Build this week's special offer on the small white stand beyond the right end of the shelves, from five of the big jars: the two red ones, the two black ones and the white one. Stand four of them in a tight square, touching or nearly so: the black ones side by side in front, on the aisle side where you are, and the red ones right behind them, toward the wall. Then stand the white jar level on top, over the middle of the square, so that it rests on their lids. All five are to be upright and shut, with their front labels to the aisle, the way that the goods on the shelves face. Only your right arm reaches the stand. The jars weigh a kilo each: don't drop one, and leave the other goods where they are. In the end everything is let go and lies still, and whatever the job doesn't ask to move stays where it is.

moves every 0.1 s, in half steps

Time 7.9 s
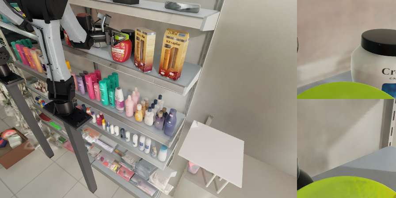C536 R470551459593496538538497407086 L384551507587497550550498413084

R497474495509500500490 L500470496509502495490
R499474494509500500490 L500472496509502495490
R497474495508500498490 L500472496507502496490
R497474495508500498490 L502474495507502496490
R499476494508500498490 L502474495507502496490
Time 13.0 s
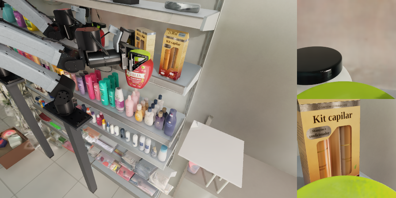C536 R500550392590496543543500410085 L426547481531495595595498469084

R563540457498506505490 L506572494497496524490
R567538455499506507490 L507580492498500526490
R566536453499508507490 L506586490498504526490
R570530453498508505490 L505572493498502522490
R575514453500508500490 L506558494499500519490
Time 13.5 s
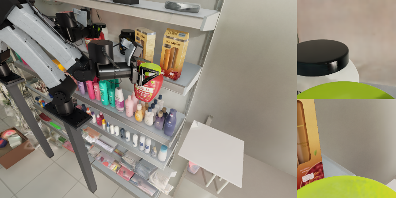C536 R511559382593501536536502407085 L425549482527496596596499473084

R580502454500508496490 L505546497499498514490
R585498456499508494490 L507546496500500516490
R586506458499508494490 L511546494500502516490
R585514459500508496490 L515546494499504519490
R585526463499508498490 L517548493499506519490
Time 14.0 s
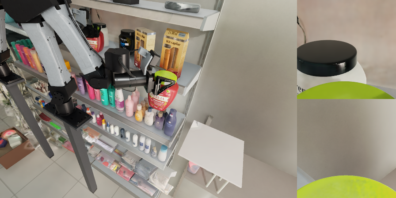C536 R526562374595500531531502405086 L424549482523495597597496477084

R586530465499508498490 L519548492499508519490
R585530468498506496490 L519550492500508521490
R586532470498506496490 L517546493499508519490
R586534474497506495490 L512534493499508514490
R583536478497504495490 L511532494499506512490
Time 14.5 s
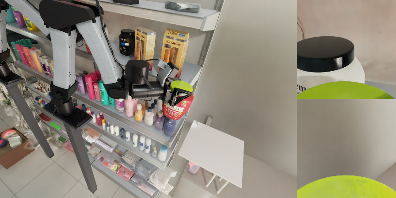C536 R542570370596501529529502404086 L425551482524496597597499476084

R583538480497504495490 L508532493499506512490
R583542480497504495490 L508532493499506512490
R581540481497504495490 L506532494499504510490
R582542483497504495490 L504532495499504510490
R580542484497504495490 L504530495499504510490
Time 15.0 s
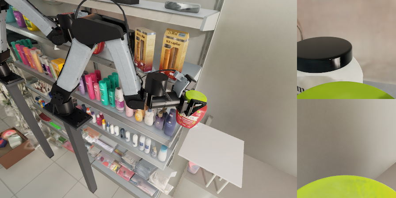C536 R558579369596501529529502404086 L425551482524496597597500476084

R580542484497504495490 L504530495499504510490
R578544485497504495490 L504530495499504510490
R579546487495504496490 L504530495498504508490
R577546488495504496490 L504530495498504508490
R578546489495504496490 L504528495499504507490
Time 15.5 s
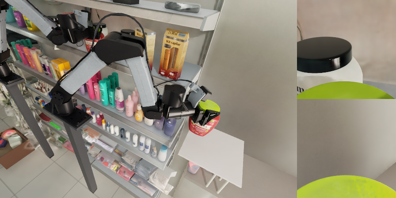C536 R573588367596502529529503404086 L425551482525496597597500475084

R578546489494504494490 L504528495499504507490
R578542489496504493490 L504530495498504508490
R577540488495504491490 L503530496498502508490
R579538487495504491490 L503530496498502508490
R577536488495504491490 L503530496499502507490
